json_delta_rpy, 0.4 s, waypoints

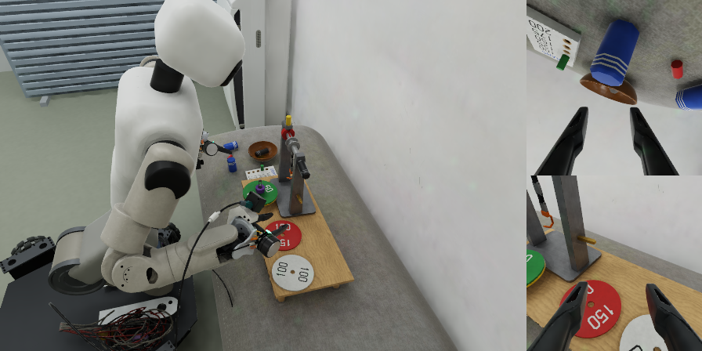R 211 -180 203, 84 47 -28, 49 -87 0, 46. L 172 280 70, 80 2 -60, -29 89 -36, 33. Camera 41 -712 827, 19 73 -66, 97 -25 0

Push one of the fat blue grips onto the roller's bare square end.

{"right": {"position": {"x": 0.0, "y": 0.0, "z": -0.1}, "rotation": {"roll": 0.0, "pitch": -0.1, "yaw": 0.0}}, "left": {"position": {"x": -9.2, "y": -10.2, "z": -17.6}, "rotation": {"roll": 14.0, "pitch": 7.4, "yaw": -17.0}, "grip": 0.72}}
